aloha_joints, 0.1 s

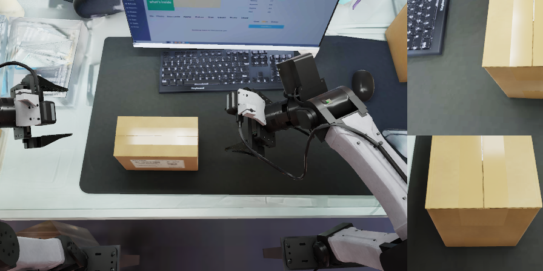R joints 22 82 70 -50 -45 -52, 261 -76 212, 5 78 -62, 100 -8 -2, 93. L joints 19 90 87 -85 51 114, 302 277 243, 26 -73 -63, -94 -5 -34, 93. Camera 8 -2 865, 35 -2 -94, -5 -100 1
[0.334, 1.576, 1.522, -1.483, 0.891, 1.985, 0.99, 0.379, 1.437, 1.230, -0.874, -0.788, -0.909, 0.99]

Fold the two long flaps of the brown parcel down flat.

[0.346, 1.593, 1.543, -1.522, 0.877, 2.005, 1.00, 0.334, 1.403, 1.287, -1.008, -0.845, -0.987, 1.00]
